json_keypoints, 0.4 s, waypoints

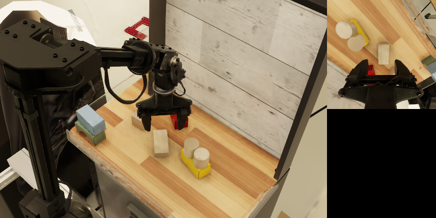R 277 43 80, 0 0 -100, -72 69 0, 51. Camera -99 -299 677, 50 45 -74, 67 -74 0
{"arm": {"points": [276.4, 42.5, 199.8, 302.3, 18.1, 79.8, 251.2, 67.1, 79.7]}}

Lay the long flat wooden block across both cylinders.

{"arm": {"points": [275.2, 49.8, 146.0, 302.3, 24.3, 26.4, 250.9, 74.3, 25.6]}}
